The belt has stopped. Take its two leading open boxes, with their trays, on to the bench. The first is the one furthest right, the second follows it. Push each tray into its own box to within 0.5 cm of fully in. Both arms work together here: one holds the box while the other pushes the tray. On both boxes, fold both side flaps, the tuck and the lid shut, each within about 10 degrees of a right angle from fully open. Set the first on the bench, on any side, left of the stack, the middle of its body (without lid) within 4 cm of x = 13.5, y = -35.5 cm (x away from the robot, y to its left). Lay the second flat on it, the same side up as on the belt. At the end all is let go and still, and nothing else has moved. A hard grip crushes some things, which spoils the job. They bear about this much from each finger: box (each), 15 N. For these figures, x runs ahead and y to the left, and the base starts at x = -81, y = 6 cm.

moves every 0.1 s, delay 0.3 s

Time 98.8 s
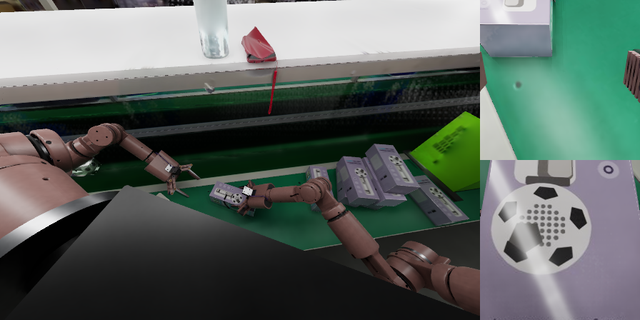C552 R493659319437573528536495593080e587611248 L453645322565572476465500406080e351596301 E520553

R500508499
R500503500499500500495
R500500500499500500495
R500500500500500500495
hold
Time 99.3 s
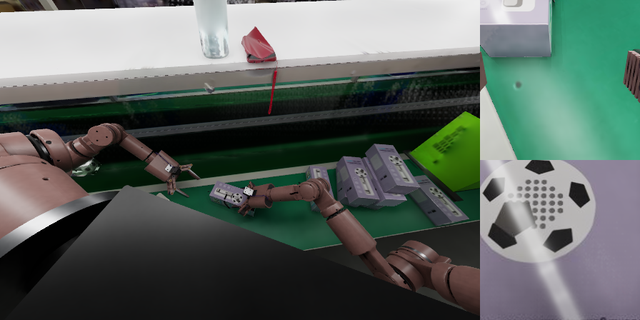C552 R493663319437573525536499593080e587610249 L453645322565572476465500406080e351596301 E520553

hold
hold
R500492500500500500506
R500485500
R504472501
R508462501
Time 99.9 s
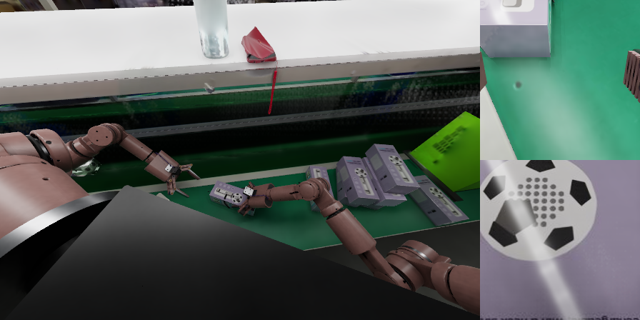C552 R493662319437573524536500593078e587610249 L453645322565572476465500406080e351596301 E520553

R512459503
R515460503
R525469504500509500500
R534479504500518500500
R541490503501521500500
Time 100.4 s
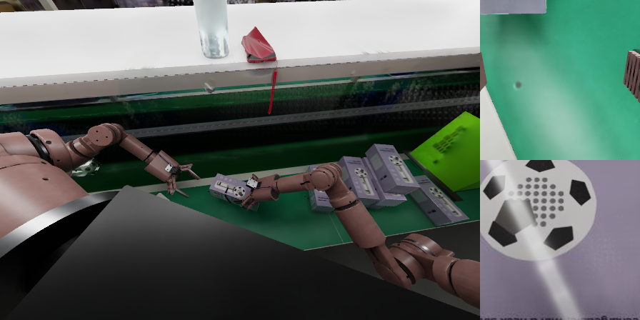C552 R497645319436573524535500594078e589609252 L453645322565572476465500406080e351596301 E520553

R546497503501524500500
R549500502500524500500
R548499502500524500500
R548499502500524500500
R547499502501524500500
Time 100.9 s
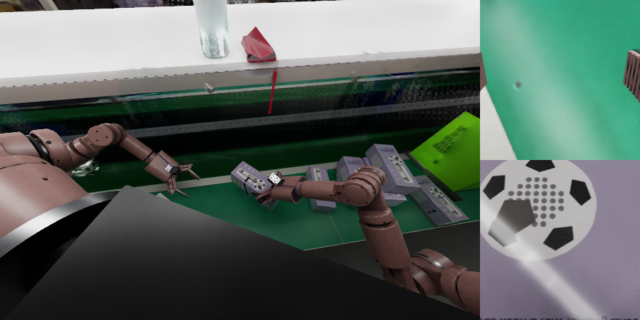C552 R518636321449573546567500574078e594614245 L453645322565572476465500406080e351596301 E520553

R549501503500523500500
R551501504500522500500
R555501506500520500500
R557502507500518500500
R559504509500518500500
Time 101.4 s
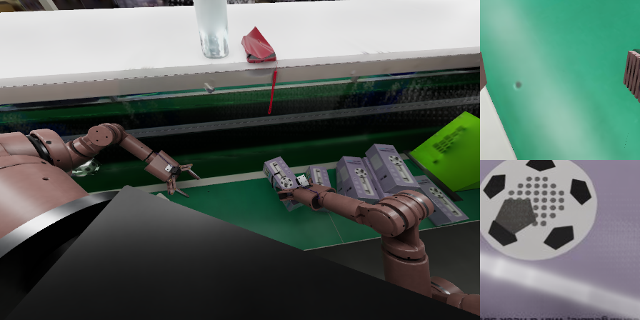C552 R546636323475573564593500536077e596618233 L453645323565572476465500406080e351596301 E520553

R559504510500518500500
R556506509500518500500
R551508508500517500500
R529516504500509500500
R509523501
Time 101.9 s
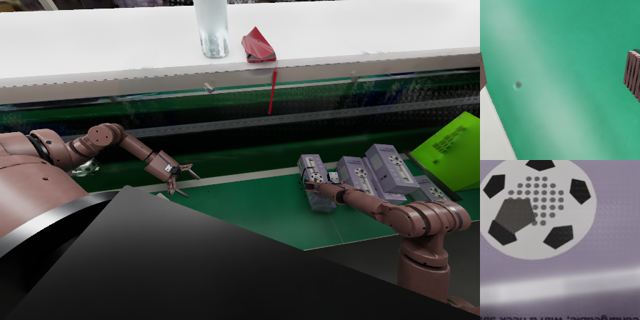C552 R577638328499573568600501500077e599620228 L453645323565572476465500406080e351596301 E520553

R503519499e510502490
R501512499e508501495
R500505500
hold
hold
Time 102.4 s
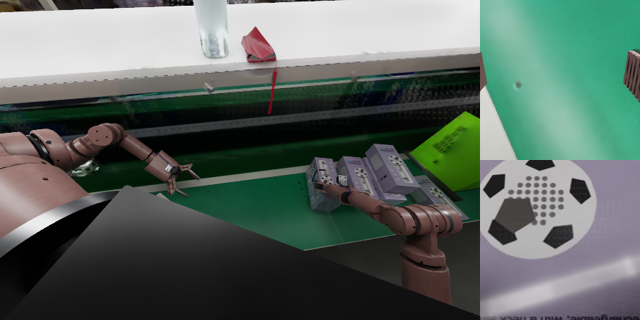C552 R589646330508573568599501488077e602621224 L453645323565572476465500406080e351596301 E520553

hold
R500500500500500500514
hold
hold
hold
hold
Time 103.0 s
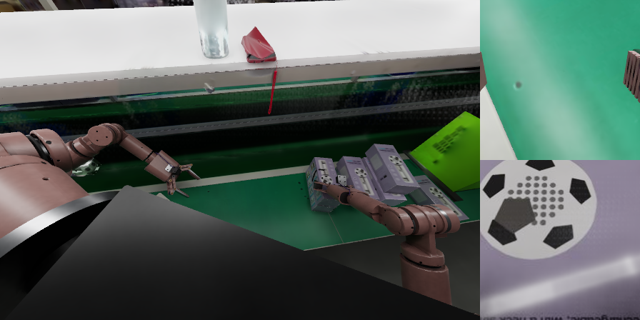C552 R589647331508573568599501488079e603621224 L453645323565572476465500406080e351596301 E520553

hold
R500483497
R500467495
R497463497
R494465497
R483476500
R474485504
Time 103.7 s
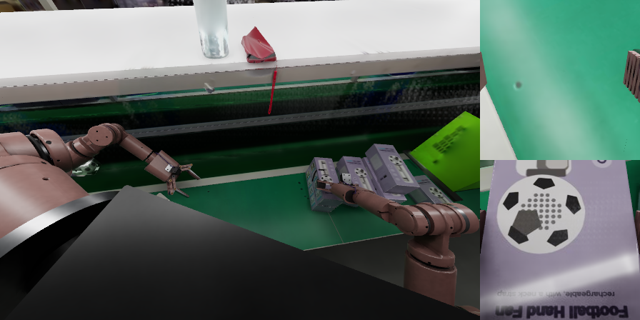C552 R588639328508574567599500488080e601620228 L453645323565572476465500406080e351596301 E520553

R468490504
R465493504
R480496502
R494498501
hold
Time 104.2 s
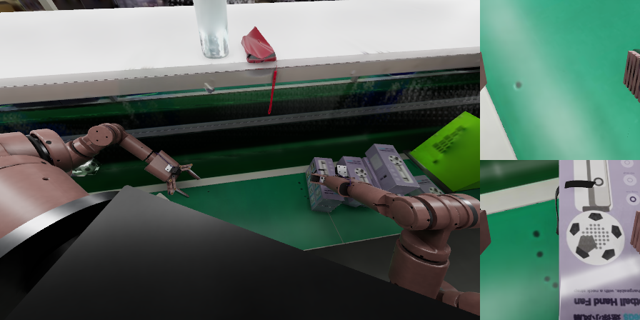C552 R577629329508573568599500488080e592617236 L453645323565572476465500406080e351596301 E520553

hold
hold
hold
hold
hold
